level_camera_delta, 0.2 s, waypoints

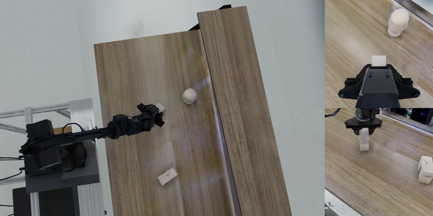R -20 978 166, 34 86 39, 76 0 -65, 28. Camera 1045, 0 98 18, 100 0 0

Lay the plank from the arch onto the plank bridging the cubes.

R510484444501509499489
